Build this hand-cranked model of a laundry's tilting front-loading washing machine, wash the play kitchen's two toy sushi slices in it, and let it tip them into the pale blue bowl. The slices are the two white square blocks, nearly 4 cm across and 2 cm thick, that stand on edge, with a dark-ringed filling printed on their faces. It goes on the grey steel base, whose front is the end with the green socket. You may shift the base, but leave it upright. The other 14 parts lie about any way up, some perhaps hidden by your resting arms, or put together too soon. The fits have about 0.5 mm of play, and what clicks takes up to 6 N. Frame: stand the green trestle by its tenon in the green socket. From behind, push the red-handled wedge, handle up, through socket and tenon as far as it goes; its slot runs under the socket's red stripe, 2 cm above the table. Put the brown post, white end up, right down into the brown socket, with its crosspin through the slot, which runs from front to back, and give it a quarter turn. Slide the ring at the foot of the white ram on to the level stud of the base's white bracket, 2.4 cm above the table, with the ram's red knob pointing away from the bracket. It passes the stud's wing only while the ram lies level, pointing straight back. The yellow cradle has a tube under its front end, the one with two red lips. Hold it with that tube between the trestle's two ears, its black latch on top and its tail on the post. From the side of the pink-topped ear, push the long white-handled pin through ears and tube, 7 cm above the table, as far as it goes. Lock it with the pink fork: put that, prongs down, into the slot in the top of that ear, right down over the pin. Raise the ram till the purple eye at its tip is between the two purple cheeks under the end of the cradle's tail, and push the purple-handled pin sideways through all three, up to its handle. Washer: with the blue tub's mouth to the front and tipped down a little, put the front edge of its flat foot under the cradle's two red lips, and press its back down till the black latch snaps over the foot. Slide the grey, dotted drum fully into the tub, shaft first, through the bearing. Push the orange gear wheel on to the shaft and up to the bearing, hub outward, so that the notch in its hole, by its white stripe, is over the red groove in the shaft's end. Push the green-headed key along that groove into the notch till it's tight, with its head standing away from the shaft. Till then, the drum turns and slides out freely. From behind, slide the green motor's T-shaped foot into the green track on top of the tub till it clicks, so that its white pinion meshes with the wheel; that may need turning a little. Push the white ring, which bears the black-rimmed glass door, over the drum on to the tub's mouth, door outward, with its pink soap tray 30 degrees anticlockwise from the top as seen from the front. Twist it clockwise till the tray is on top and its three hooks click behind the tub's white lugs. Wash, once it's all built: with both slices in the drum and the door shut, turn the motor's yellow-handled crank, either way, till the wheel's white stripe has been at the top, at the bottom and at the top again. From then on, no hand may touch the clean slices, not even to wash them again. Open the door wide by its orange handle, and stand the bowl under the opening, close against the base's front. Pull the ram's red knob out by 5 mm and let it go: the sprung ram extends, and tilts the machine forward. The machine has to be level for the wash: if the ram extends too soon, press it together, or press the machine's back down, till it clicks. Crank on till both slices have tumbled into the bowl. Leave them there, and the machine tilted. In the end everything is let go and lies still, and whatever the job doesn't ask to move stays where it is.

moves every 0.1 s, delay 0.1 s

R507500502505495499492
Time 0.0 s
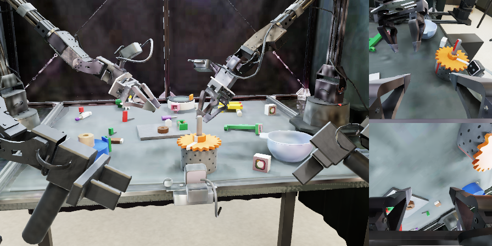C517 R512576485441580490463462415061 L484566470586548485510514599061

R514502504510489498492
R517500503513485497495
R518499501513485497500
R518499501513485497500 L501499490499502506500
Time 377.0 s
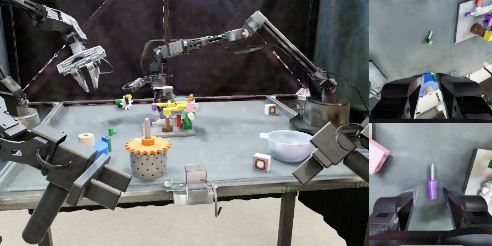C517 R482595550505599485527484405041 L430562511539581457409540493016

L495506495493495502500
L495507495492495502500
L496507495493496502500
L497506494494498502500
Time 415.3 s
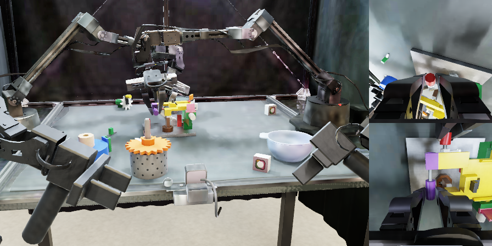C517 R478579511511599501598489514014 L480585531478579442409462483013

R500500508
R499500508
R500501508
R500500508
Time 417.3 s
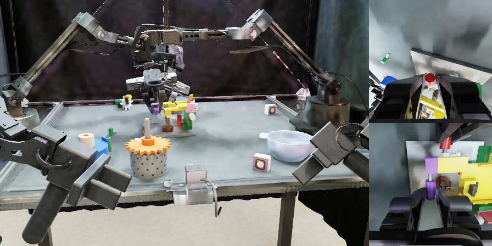C517 R478579512511599501598489515014 L480585531478579442409462483013

R498502511
R498502512
R498502512
R499501512
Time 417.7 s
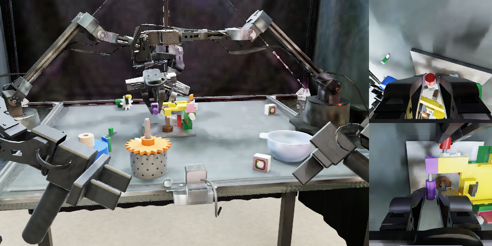C517 R478579512512599501598488515014 L480585531477579443409462483013

R499500512
R499500513
R499500512
R499501513
R499500512
R499500512
R499501512
R499500512
R499500512
R499500512
R499500511
R499500511
R499500511
R499500511
R499500510
R499500510
R500500510
R499500510
R500501510
R500500510
R499500509
R499500509
R500500510
R500500510
R499500509 L501500500500500499514
R500501509 L501500500500500499514
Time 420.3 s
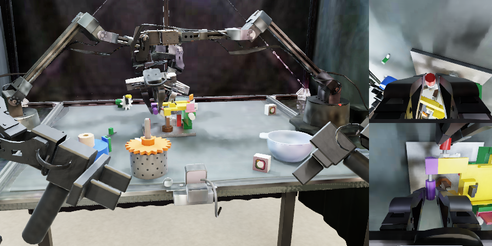C517 R478579513512599501598488516014 L480585531478579442409462483014

R500500508 L500500500500500500511
R501500496 L498502503
R502500491 L497504504
R502500491 L498504505
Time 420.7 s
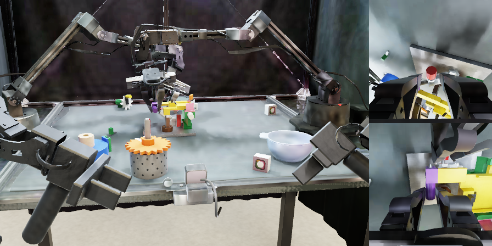C517 R477579518510599501599490513014 L481584530479578441409462483026

R502500491 L498504505
R502500491 L498504505
R502500491 L498504505
R502500491 L498504505
R502500491 L499504504
R502500491 L499503503
R502500491 L499503504
R502500492 L499503504
R501500492 L499503504
R501500494 L499504504
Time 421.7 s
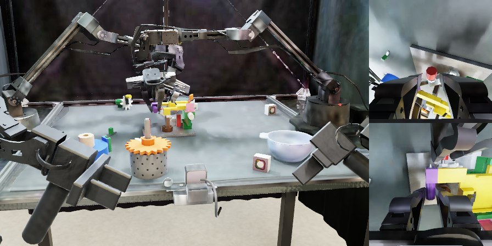C517 R477579518511599502599489513014 L481584530479578441409462483026

R501500494 L499503504
R501500495 L499504503
R501500495 L499503503
R501500495 L498504503
R501500495 L498503504
R501500496 L498504503
R501499497 L499504503
L499504503
L498503503
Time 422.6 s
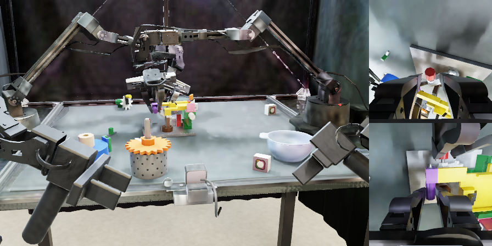C517 R477579517511599502598489514014 L481584530479578441409462483026

L498504503
L498505506
L498506509
R499499500 L498506511
R498498502 L497507511
R498499504 L495509513
R498500505 L494510514
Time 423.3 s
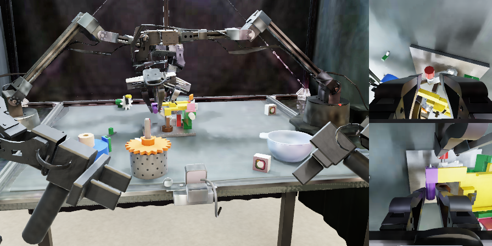C517 R477579517512599502598488514014 L481583532479579442409463483026

R498501504 L494510514
R498502505 L494510514
R498502505 L494510513
R498501505 L495510513
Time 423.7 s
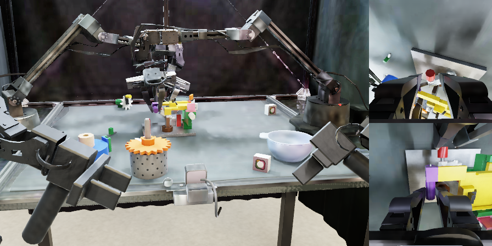C517 R477579517511599501598488514014 L481583534479579442409463483026

R499501505 L495510511
R499501505 L495510508
R498502505 L496509507
R498501505 L496509507
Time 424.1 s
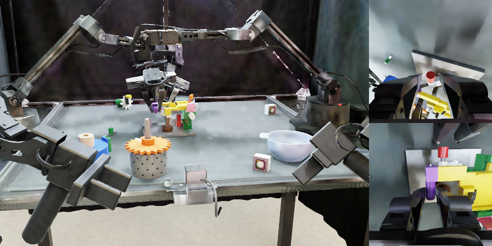C517 R477579517511599501598489514014 L480582536479579442409463483026

R498501505 L496510506
R499501505 L496511505
R498501505 L495511506
R499501505 L495511506
R499500504 L495511506
R499501505 L495511505
R499500505 L496511505
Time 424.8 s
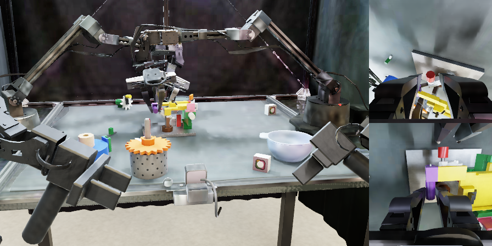C517 R477579517511599501598489514014 L480583536479579442409463483026

R499501505 L496508505
R499501505 L496508504
R499501505 L497507504
R499501505 L497507504
R498500505 L497507504
R499501505 L497507503
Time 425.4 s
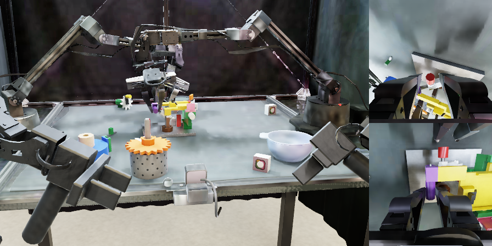C517 R477579517511599501598489514014 L480583536479579442409463483026

R499500504 L497506504
R499501504 L497507504
R499500504 L497506504
R499501504 L497507504
R499501504 L497507504
R499501504 L498505503
R499500504 L498504502
